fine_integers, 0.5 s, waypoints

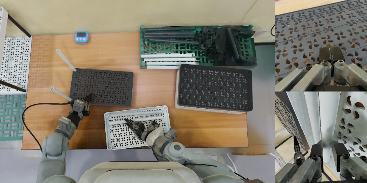R 248 57 22, 49 71 -51, -66 -7 -75, 15. L 379 227 38, 80 -37 -47, -42 -91 -1, 0. Camera 154 3 1104, 22 0 -98, -1 -100 0
24764,5726,2153,-17757,11306,-517,1480,37878,22744,3783,24627,-5435,14843,0

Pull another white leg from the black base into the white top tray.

25845,5872,7168,-18371,10434,-973,3018,37859,22761,3786,24624,-5435,14845,0
